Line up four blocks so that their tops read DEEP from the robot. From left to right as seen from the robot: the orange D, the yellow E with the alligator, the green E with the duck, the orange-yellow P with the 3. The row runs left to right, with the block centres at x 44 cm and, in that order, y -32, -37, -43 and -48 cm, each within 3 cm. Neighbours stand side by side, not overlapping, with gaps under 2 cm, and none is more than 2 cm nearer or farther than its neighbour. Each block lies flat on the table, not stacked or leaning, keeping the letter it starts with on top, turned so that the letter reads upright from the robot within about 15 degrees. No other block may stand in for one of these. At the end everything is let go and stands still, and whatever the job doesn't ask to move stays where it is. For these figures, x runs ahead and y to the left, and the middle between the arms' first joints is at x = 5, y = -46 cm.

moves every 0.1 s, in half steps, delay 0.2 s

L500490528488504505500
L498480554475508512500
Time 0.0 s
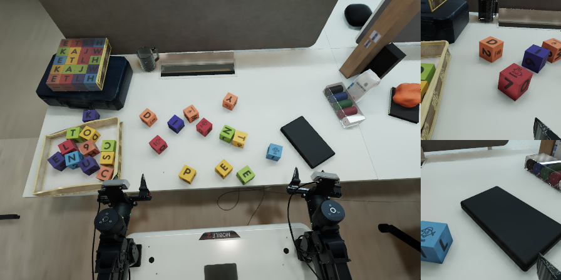C566 R583692308510525596599504488088 L428690302498526596600497503088

L500464594467514520493
L500462620460520525493
L499482634452526527492
L499498634448530527495
L500516628442534522500
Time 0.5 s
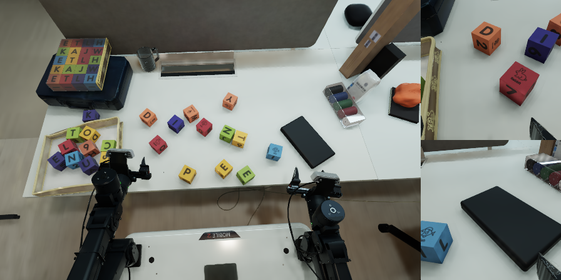C566 R583692308510525596599504488088 L428687321502554584599508493081

L500526624441538520500
L500536616443540516500
L501542606443542512500
L501542582449538509500
L500542560456532505500
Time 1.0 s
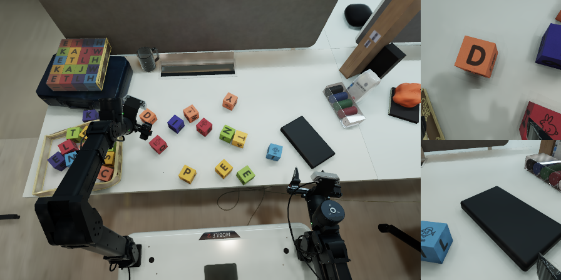C566 R583692308510525596599504488088 L428690356510585552591513461077

L502534536466526502500
L503530522474520500500
L501522508480514499500
L502516502484510499500
L502508496490506499500
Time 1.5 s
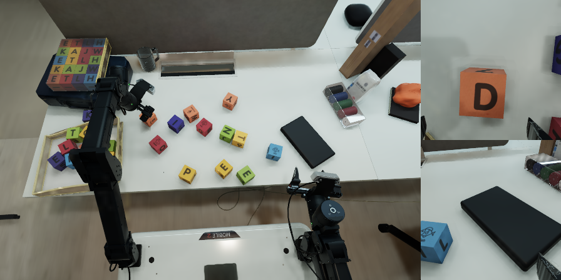C566 R583692308510525596599504488088 L428699372514596525581503441077

L503502490494504498500
L503496492
L502496494
L500496494
L500498494
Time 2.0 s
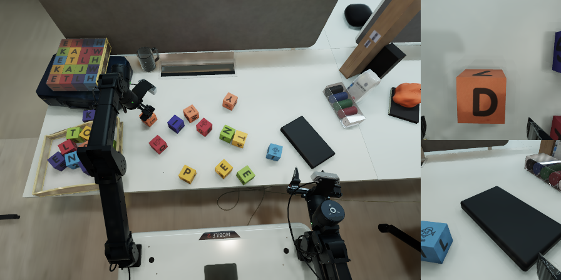C566 R583692308510525596599504488088 L428701373515597520579500438077

L500498496
hold
hold
hold
hold
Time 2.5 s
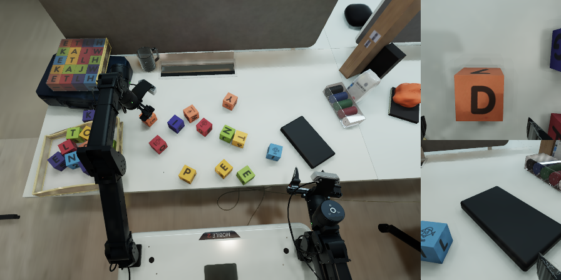C566 R583692308510525596599504488088 L428701372516597519578499438077

L500520504
L500540506
L499554510
L501552516
L503542516
L505536512
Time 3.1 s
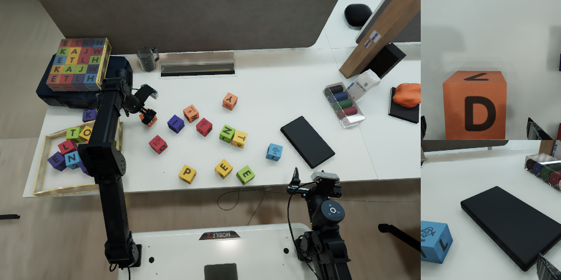C566 R583692308510525596599504488088 L428709372516597517578498438077

L503530508
L502522506
L502512504500498502489
L500510502500498502489
L500508502500498502464
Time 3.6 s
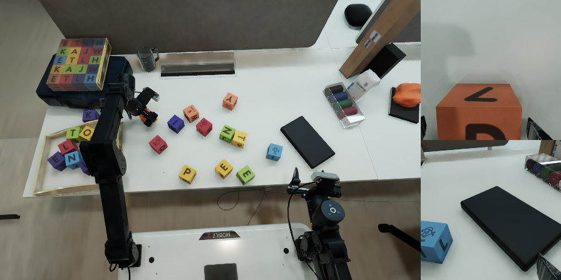C566 R583692308510525596599504488088 L428715374516597519578499438075

L500510502500498502469
L500506502500498502482
L500504500500498502494
L500480500500498502494
L500454500500498500494
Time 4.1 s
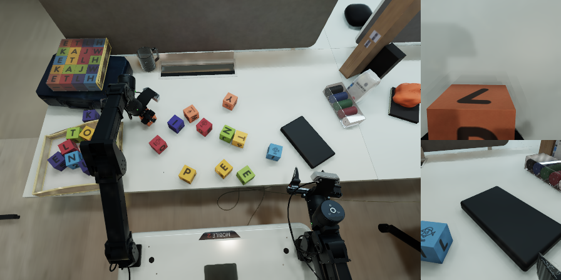C566 R583692308510525596599504488088 L428715374516597519578499438043

L500434500500498500504
L500436496
L503452492498498500500
L503464490
L502482494
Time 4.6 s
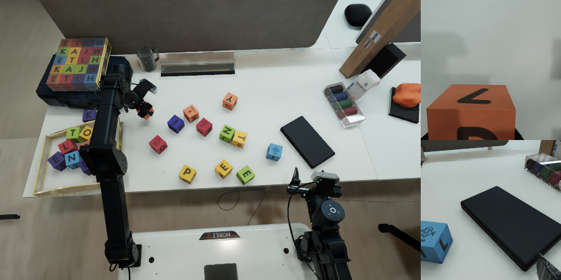C566 R583692308510525596599504488088 L428703376516596522579501438043

L502494496
L502506496
L502506500
hold
hold
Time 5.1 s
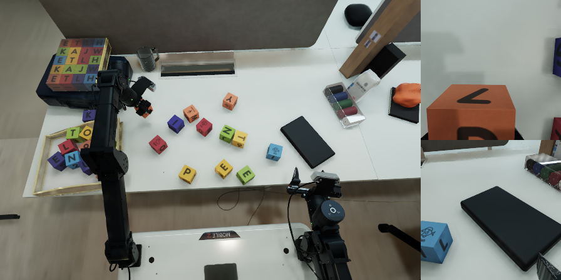C566 R583692308510525596599504488088 L428699375516596521579501438043

hold
hold
hold
hold
hold
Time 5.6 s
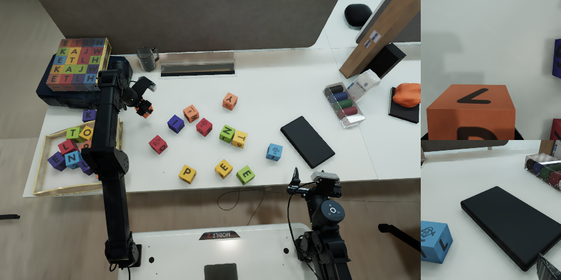C566 R583692308510525596599504488088 L428699375516597521579500439043

hold
L518488477500488502500
L537474454500478500500
L566456434504462500500
L581450421506450500500
L590470404504442500500
L593482400504438498500
L586496405506440498500
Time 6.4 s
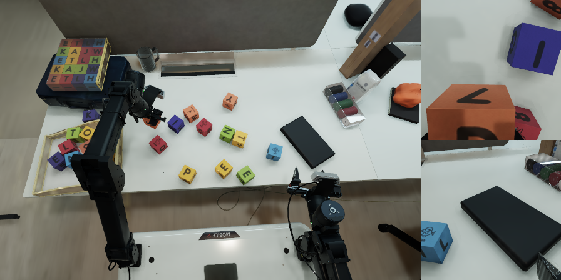C566 R583692308510525596599504488088 L442694358509598520591499459043

L578506413506440498500
L552524439506452498500
L532536464506462498500
L509548491506476500500
L498552502506488500500
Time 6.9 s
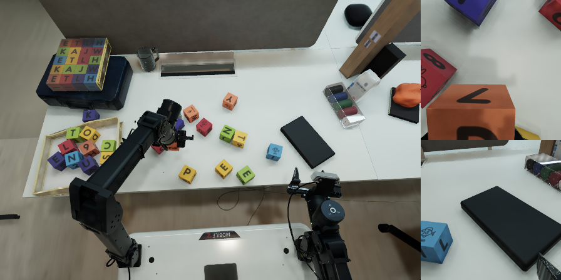C566 R583692308510525596599504488088 L462697335502598522600499496043

L497554508506496500500
L497558508
L497550508
L497540508
L495526508
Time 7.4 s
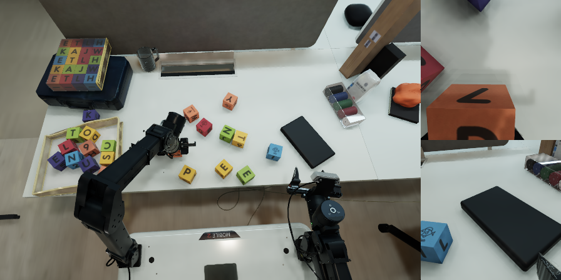C566 R583692308510525596599504488088 L462710334500597523600499504043

L496518506
L496508504
L496504502
L494502502
L494502502
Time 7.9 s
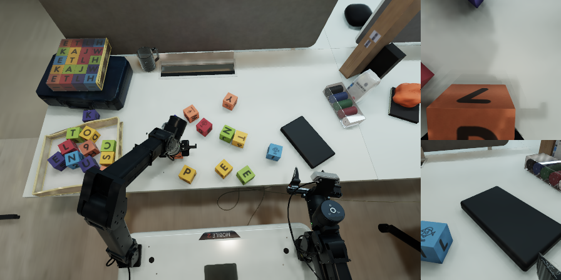C566 R583692308510525596599504488088 L462715335500597524600499504043

L494502502
L496502502
L496500502
hold
hold
hold
